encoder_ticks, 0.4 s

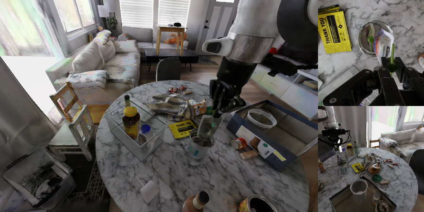R joints 7 -1 -1 -123 0 123 -55, 536 53 267, -1 0 -100, -87 50 0, 18. Camera 431 387 515, 59 -52 -62, -63 -78 5
2124,2032,2037,653,2046,3444,1424,18

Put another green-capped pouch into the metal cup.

2124,2071,2037,614,2047,3525,1422,0
